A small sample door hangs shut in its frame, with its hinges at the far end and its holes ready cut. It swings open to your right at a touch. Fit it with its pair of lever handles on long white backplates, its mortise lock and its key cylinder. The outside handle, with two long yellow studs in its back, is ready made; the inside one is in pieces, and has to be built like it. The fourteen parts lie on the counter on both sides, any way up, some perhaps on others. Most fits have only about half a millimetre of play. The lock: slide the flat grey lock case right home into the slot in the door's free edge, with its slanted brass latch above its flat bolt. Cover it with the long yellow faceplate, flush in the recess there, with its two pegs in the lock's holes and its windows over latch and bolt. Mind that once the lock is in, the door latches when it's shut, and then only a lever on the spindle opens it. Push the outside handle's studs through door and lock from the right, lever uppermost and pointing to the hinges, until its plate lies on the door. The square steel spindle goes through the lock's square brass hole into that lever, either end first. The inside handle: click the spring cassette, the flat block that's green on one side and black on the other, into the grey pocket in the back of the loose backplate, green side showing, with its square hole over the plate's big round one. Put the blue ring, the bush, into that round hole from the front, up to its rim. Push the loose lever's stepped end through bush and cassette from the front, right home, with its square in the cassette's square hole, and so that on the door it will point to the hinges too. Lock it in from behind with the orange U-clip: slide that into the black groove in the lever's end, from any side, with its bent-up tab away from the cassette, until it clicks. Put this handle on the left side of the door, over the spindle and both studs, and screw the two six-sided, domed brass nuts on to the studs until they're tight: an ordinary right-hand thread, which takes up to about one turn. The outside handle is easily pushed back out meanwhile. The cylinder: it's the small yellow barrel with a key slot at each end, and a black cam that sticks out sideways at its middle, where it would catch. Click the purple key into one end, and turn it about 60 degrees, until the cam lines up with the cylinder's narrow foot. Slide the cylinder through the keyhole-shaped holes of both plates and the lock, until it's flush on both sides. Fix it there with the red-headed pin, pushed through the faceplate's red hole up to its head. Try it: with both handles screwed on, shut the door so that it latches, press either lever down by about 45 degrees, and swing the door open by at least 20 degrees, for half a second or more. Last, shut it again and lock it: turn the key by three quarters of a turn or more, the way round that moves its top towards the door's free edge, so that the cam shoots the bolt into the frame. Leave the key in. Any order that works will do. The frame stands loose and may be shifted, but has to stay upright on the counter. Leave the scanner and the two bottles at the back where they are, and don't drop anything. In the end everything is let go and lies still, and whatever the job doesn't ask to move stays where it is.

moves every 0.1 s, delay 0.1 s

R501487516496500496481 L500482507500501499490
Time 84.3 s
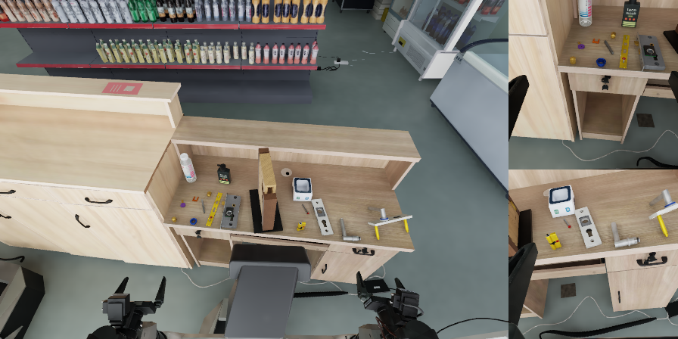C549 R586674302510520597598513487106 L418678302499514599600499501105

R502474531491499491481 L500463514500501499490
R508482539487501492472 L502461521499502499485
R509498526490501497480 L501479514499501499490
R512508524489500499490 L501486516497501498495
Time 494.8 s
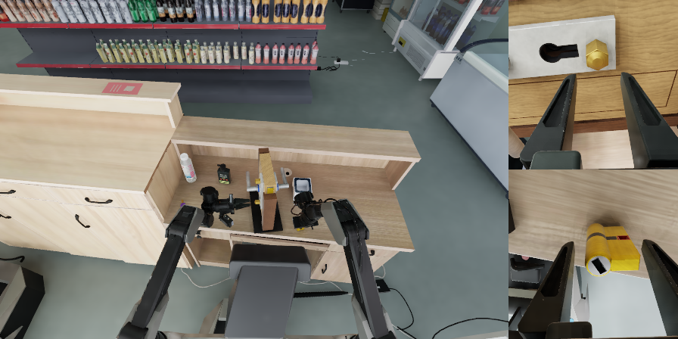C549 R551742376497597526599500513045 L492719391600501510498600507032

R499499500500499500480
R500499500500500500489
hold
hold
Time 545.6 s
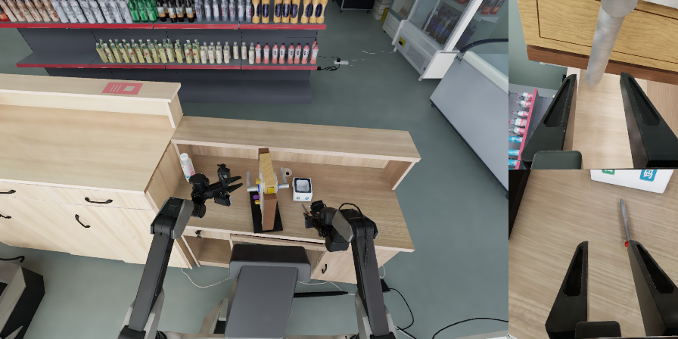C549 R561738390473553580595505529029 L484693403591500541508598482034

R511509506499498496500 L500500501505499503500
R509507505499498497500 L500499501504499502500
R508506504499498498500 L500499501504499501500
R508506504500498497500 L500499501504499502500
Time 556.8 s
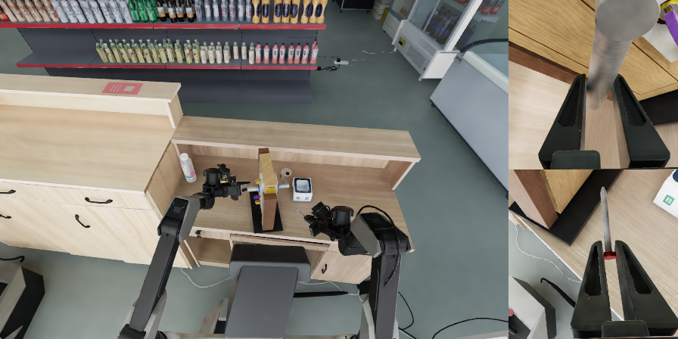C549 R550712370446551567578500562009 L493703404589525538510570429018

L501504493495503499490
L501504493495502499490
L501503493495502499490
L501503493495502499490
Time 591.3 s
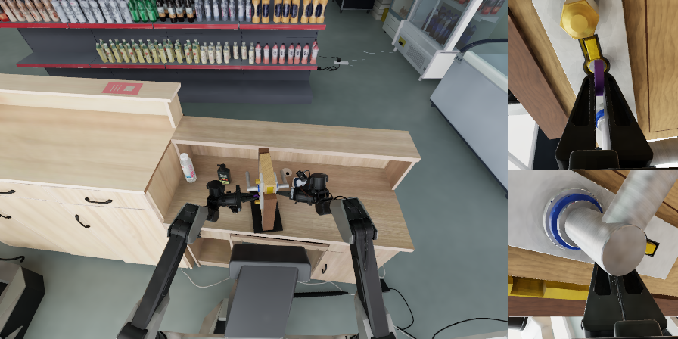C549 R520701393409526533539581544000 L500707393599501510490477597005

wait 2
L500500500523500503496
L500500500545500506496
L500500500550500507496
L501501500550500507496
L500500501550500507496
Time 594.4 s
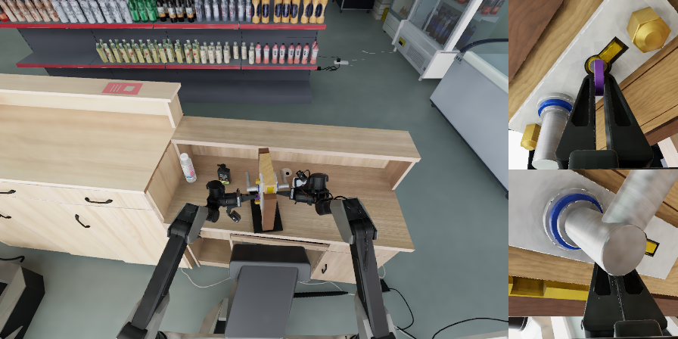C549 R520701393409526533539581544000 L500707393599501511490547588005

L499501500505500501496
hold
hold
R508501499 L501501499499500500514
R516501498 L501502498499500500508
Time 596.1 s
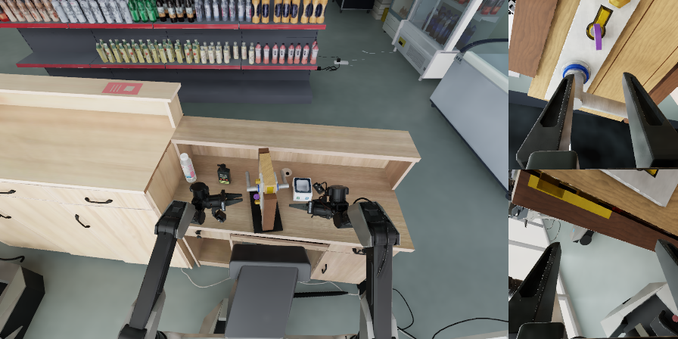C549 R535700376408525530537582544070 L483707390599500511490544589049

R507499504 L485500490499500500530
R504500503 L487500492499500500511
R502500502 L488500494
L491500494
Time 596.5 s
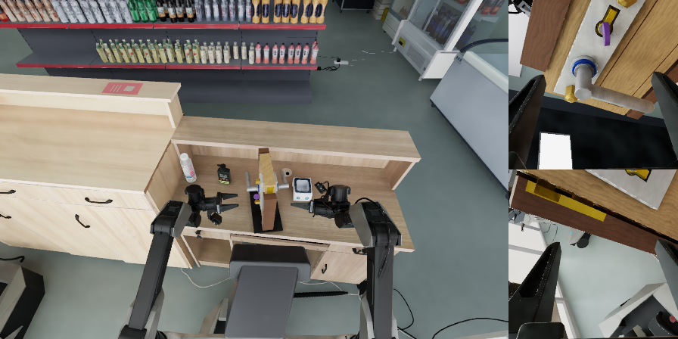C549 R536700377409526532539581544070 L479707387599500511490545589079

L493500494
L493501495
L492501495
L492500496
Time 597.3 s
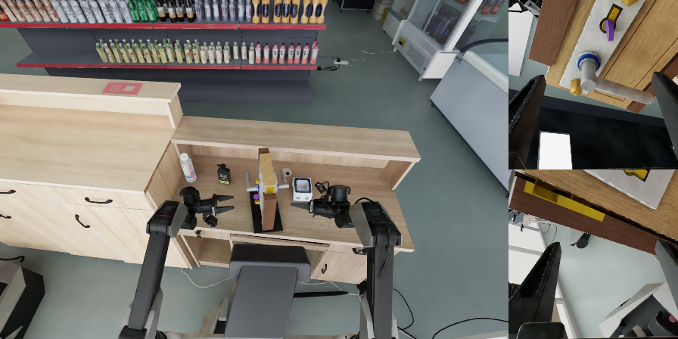C549 R536700377409526532539581543070 L475707385599500511490545589079

hold
hold
hold
hold
hold
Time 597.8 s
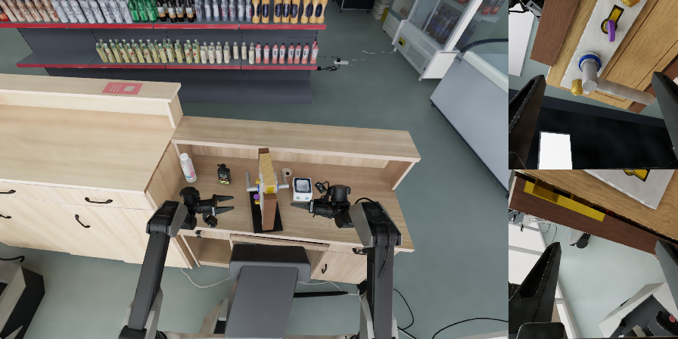C549 R536700377409526532539581543070 L475708385599500511490545589079

hold
hold
hold
hold
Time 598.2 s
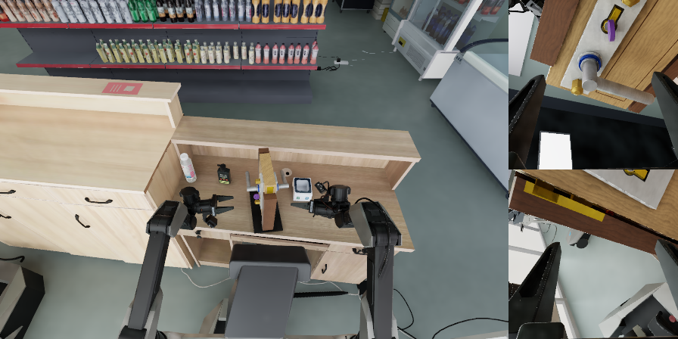C549 R536700377409526532539581543070 L475707385599500511490545589079

hold
hold
hold
hold
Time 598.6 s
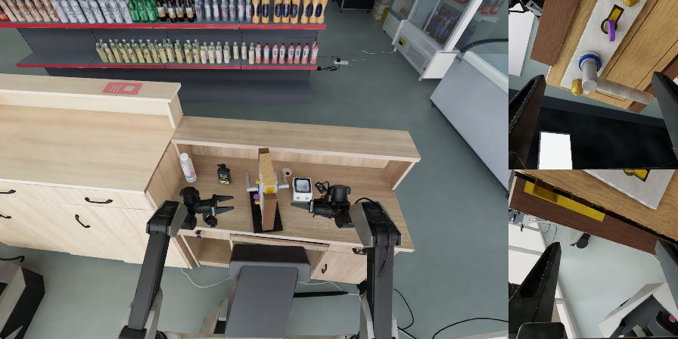C549 R536700377409526532539581543070 L475707385599500511490545589079

done
